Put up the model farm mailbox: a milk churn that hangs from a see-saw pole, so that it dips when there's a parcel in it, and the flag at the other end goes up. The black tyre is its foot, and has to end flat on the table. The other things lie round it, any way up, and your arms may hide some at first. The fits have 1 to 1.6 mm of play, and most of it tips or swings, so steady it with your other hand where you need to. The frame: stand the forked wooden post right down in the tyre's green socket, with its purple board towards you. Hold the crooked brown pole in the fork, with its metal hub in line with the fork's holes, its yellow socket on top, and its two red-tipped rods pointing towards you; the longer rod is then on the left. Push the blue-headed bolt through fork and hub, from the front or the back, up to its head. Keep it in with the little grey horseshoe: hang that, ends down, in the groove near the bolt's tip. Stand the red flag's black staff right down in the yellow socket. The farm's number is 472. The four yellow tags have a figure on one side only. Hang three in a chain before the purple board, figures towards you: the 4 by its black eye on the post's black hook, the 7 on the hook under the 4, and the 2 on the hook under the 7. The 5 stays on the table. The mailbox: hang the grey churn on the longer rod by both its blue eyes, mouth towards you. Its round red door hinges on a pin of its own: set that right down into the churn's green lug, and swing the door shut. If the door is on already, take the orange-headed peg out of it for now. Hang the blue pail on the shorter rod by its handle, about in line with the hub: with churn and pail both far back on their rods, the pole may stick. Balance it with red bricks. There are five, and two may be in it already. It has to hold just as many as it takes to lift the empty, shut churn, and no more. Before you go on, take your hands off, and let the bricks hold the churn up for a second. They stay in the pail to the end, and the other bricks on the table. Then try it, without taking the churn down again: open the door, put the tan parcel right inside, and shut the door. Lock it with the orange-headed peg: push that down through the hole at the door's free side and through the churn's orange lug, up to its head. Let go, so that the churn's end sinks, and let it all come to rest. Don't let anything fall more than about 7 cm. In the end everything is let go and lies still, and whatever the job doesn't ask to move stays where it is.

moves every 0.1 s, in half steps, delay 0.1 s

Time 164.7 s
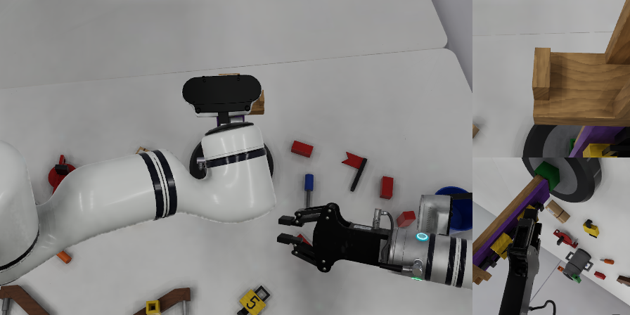C562 R516652300409530529495562421019e593611226 L499669338498588548600499505035e455581277

hold
hold
L498500500500500500514
L498500500500500500508
L500500500500500500505
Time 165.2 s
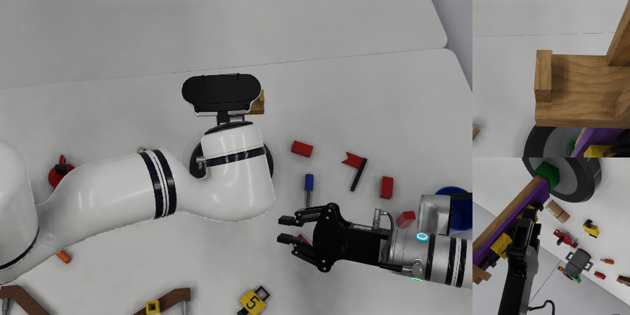C562 R516652300409530529495562421019e593611226 L498669338498588548600499505040e454581277

hold
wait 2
L501482488
L501462478
L489452471496508506494
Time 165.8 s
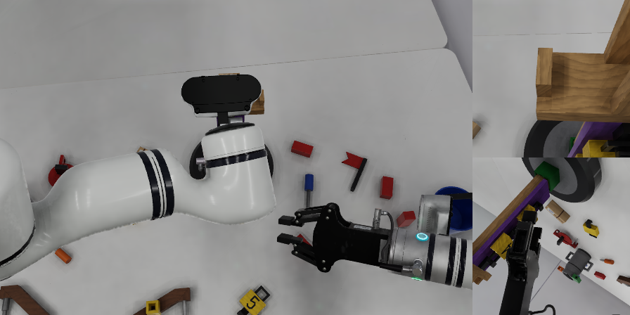C562 R516652300409530529495562421019e593611226 L499666335498588548600499505043e452578278

L479448469490516509494
L442472467479536515500
L407496467469552519500
L385520474469550513500
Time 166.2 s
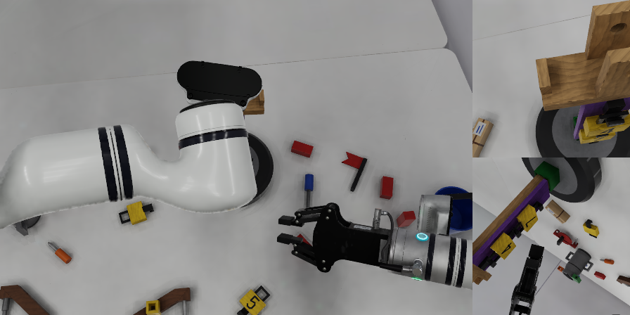C562 R516652300409530529495562421019e593611226 L489661328499594534597509477038e441574281

L391528479472548507500
L393530479478548501500
L399528481482546495500
L397526483486544493500
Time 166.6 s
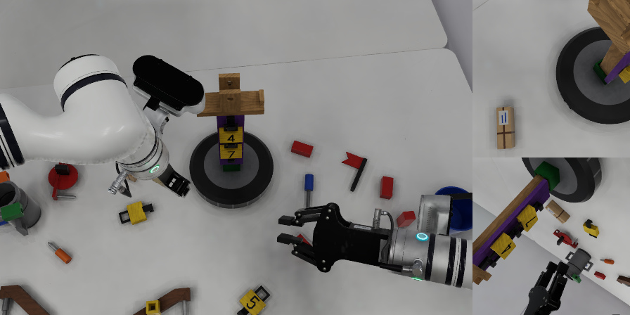C562 R516652300409530529495562421019e593611226 L471666323506598519582506443038e423573279

L401526485488542491500
L401528485494540490500
L403530485500538490500
L412540488504534490500
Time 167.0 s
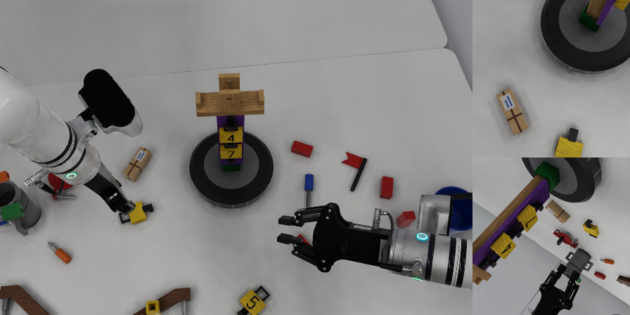C562 R516652300409530529495562421019e593611226 L452671320517598509556498417038e407576272

L424550490504530490500e462542456
L452552494504522494500e485544469
L478552493502512496500
L498530496502506496500
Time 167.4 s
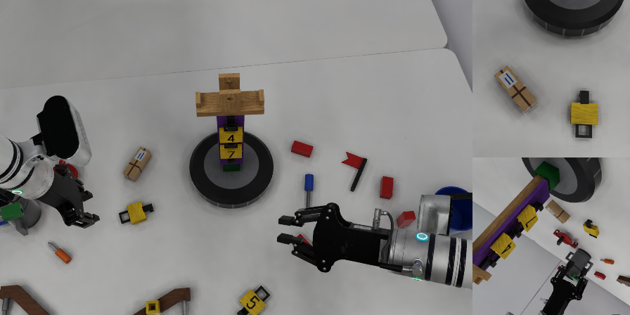C562 R516652300409530529495562421019e593611226 L439682319523597509535500406037e400583265

L502510498
hold
hold
hold
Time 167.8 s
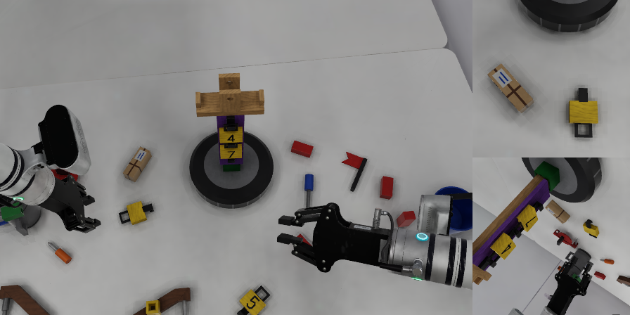C562 R516652300409530529495562421019e593611226 L439683318524597509536500407037e401585264

hold
L522524507
L539552514
L549562514
L545560512
L532550508
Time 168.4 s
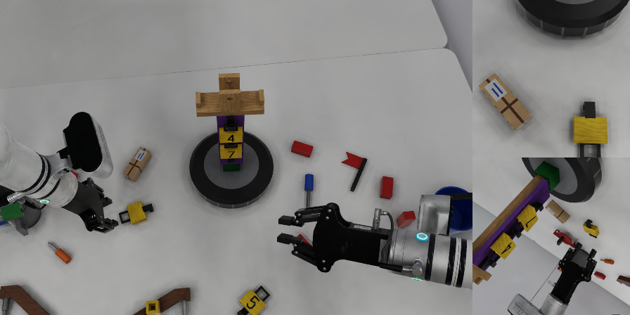C562 R516652300409530529495562421019e593611226 L446694322524597510536500407038e409591267

L522540503
L512520503
L506506500
L502500500500500500473
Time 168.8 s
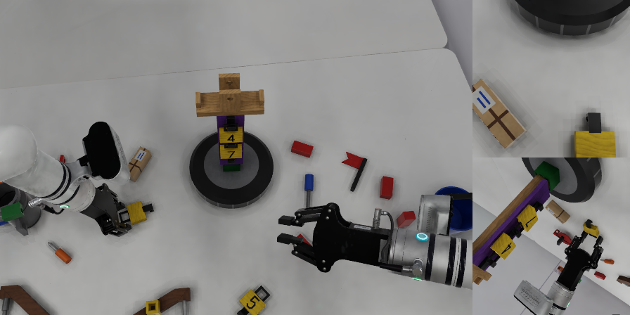C562 R516652300409530529495562421019e593611226 L449699322525597509536500407037e416594268

L500500500500500500473
L500500502500500500483
L500500500500500500490
L500500500500500500490
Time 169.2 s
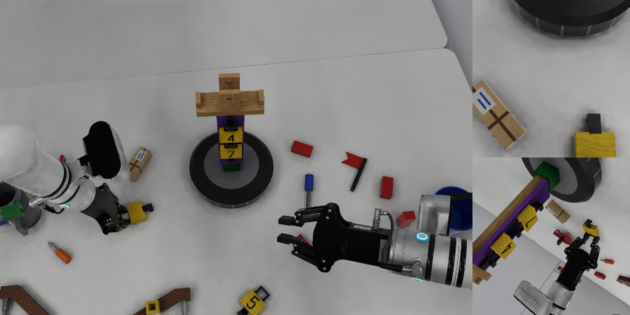C562 R516652300409530529495562421019e593611226 L449699322525597509536500407021e416594269

L500500500500500500491
hold
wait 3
R494504502484508509500 L500478500
R486506505465516518500 L500456500
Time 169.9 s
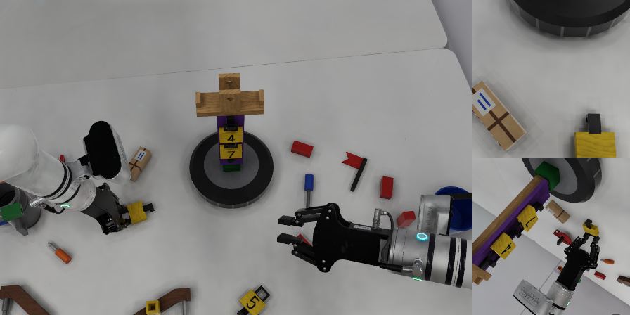C562 R516652301409529529492558419019e592612226 L449697322525596509537499407021e414593269

R480508509444524529529 L512432495490480492490
R481508511432530537529 L525420487481456481490
R482508507426532540519 L545424482473438473490
R484506505426532540500 L555438477465426470490
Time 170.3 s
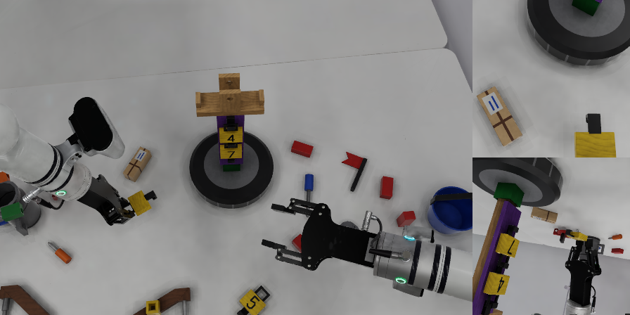C562 R511653302409521536466510407048e589614224 L455683320535594506561482423021e409589268

R486506505426530542500e473514481 L557448477458424468490
R488504505424528544500e471514481 L557450481456424468490e493516486
R488502505424526544500 L551452486451424470490e497518486
R488502505426524544500 L551456482449430469490
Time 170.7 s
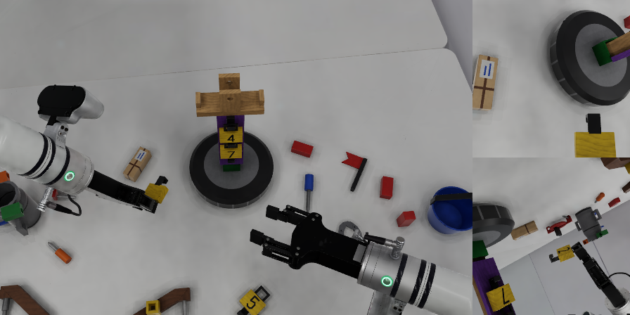C562 R509654303411516543455454424048e585616221 L466673317551586503583452472021e406589266

R488502505428524547500 L549450490445432469490
R486502505426524546500 L544444494443432469490
R486502505426522546500 L544440500445438473490
R486500507428522549500 L544438500447446473490
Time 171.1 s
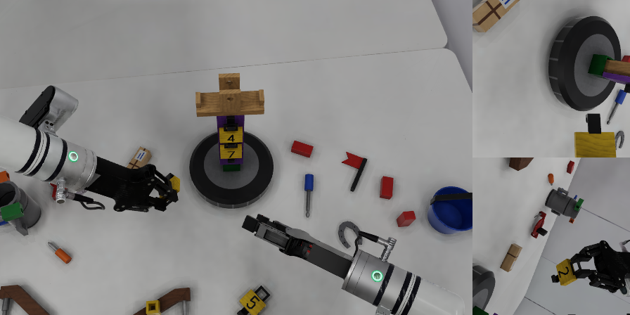C562 R506655305415512551474406478048e583616218 L477661316569572502564437544021e405590265

R481500511428522549500e483506487 L540444502461462480490
R477500513428520549500 L534454502473476487490
R471500517427518551500 L520474501488490493490e506506500
R469500521427520551500 L508490500e506508498
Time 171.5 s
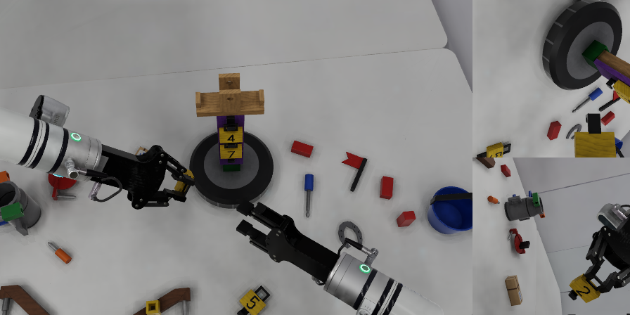C562 R501655307419511557511407534048e580617217 L483651317577564503545443569021e405590265

R461500528436518547500 L502502494
R452502534440516545500 L502502496
R456502534456512534500
R463502528471508523500
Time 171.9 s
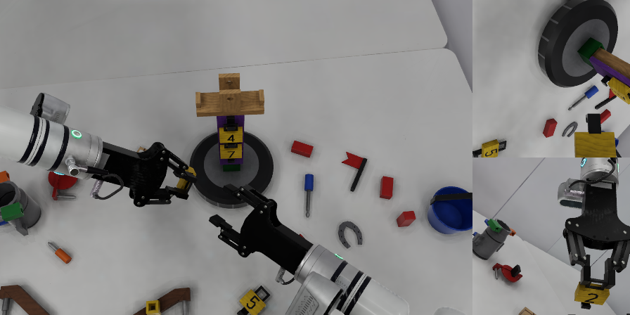C562 R493656313422512562542437565048e578619220 L483651316577564502546443569021e405591264

R479502515483504511500
R492500504
hold
hold
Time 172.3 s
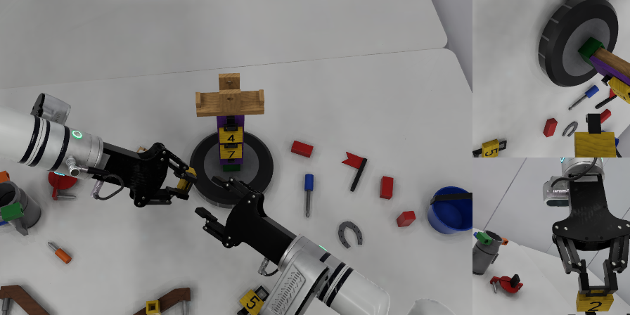C562 R490656315423512562546444569048e576620224 L483652316577564502546443569021e405591264

hold
R481502515
R462504530498498498500
R458502534
R463502528
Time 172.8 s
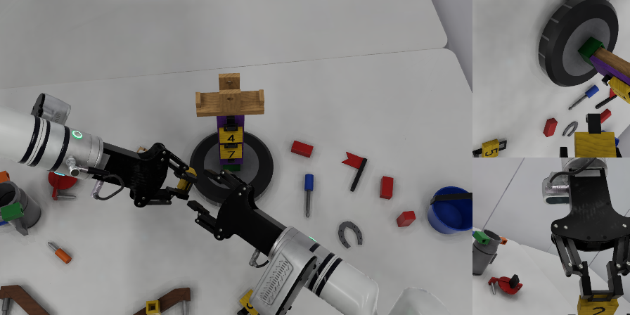C562 R486657319422513562545444569048e575621227 L483652316577564502546443569021e406591264

R479504515
R492500504
R500502500500500500477
R502500500500500500477
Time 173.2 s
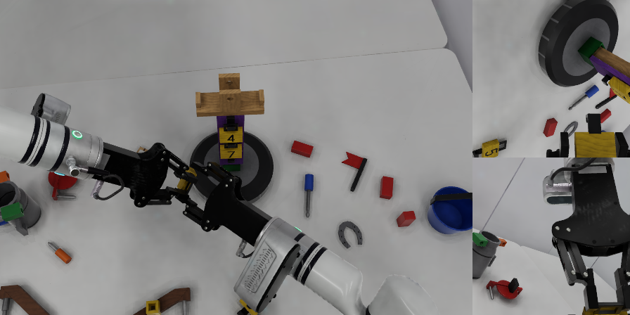C562 R482657321422514561545444570040e573622230 L483652316577564502546443569021e406591264

R502500500500500500486
R500500500500500498491
R500500500500500500491
R500500500500500500491
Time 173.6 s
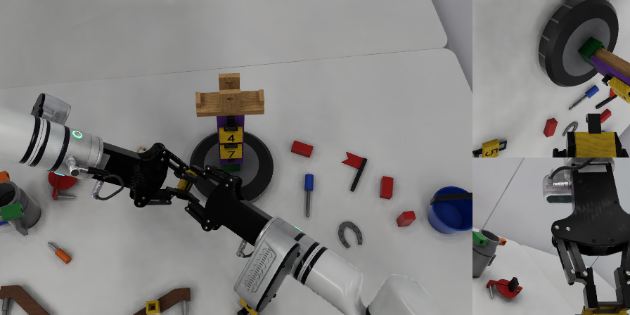C562 R482657321422514561545444570035e573622230 L483652316577564502546443569021e406591264

hold
hold
hold
hold
L498500500500500500514
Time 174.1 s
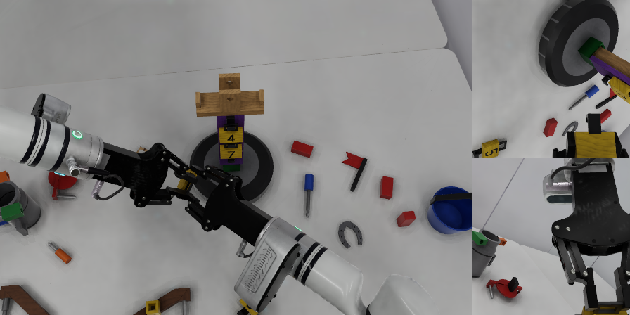C562 R482657321422514561545444570035e573622230 L483652316577564502546443569021e406591264

L500500500500500500509
L500500500500500500505
hold
hold
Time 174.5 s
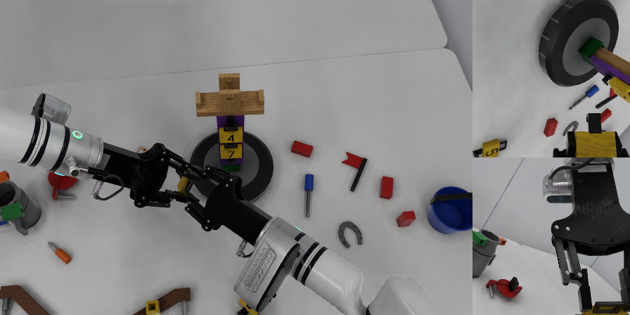C562 R482657321422514561545444570035e573622230 L483652316577564502546443568029e405591264

hold
L484486499
L466472498
L454462502500498500500
L452462502500496498500
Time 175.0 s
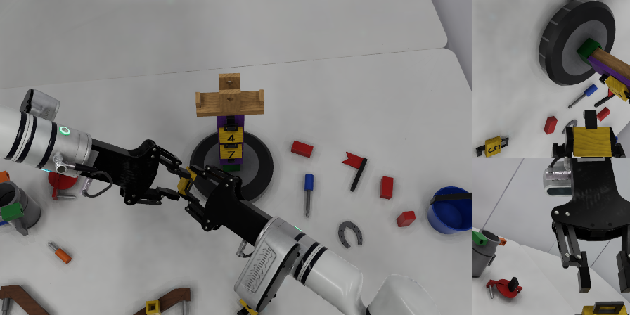C562 R482657321422514561545444570035e573622230 L479648316577564502546443569029e403590263

L450460506505480480500
L447460509508464466500
L448478507506456460500
L460484506506458456500
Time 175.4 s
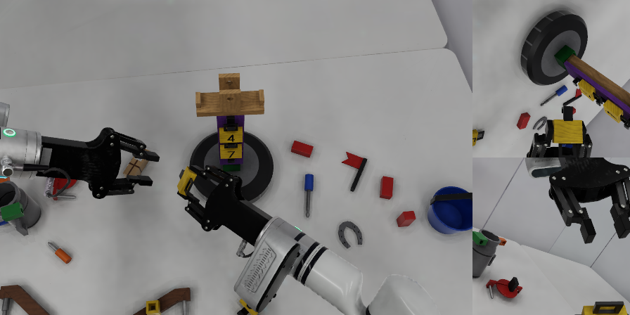C562 R482657321422514561545444570035e573622230 L470639318584550518524434571029e395593252

L466490504502468464500
L468492506499478474500
L482494505501490486500e515522483
L496502500e510514494
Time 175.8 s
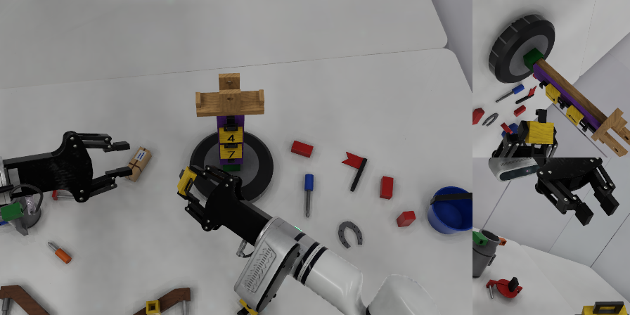C562 R482657321422514561545444570035e573622230 L463636320588530537494430571029e394602238

L504502496
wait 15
Re500500500
R496502500496500502490e502500504
R492504500490500504490e508498510
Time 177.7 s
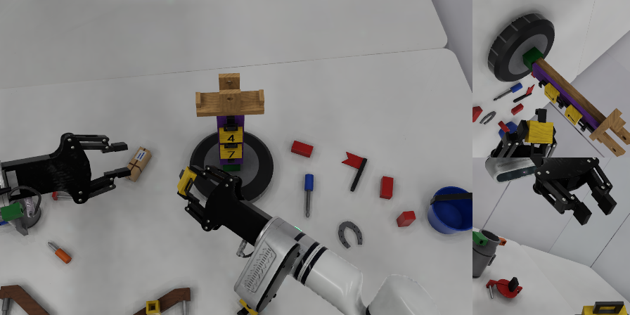C562 R482658321422514561545445570035e573622231 L463636320588530537494430571029e395603238

R488506501484498503490e513496519
R486508501480498503490e517494525
R484510499478498503490e521492531
R484512497474500503490e522490535
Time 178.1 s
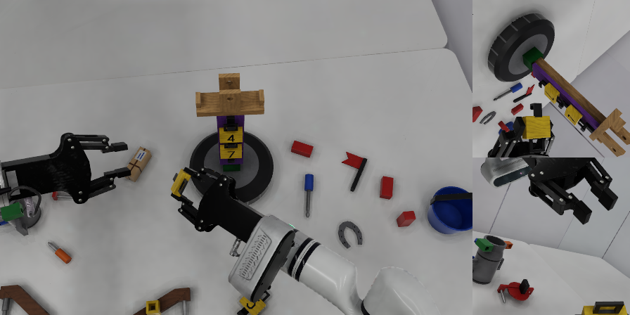C562 R479659321421521558547459578035e576621236 L463636320588530537494430571029e395603238

R488514499472502503490e522488541
R490516500470504503490e522484545
R494520500468506502490e522482547
R500520498468508500490e522480549
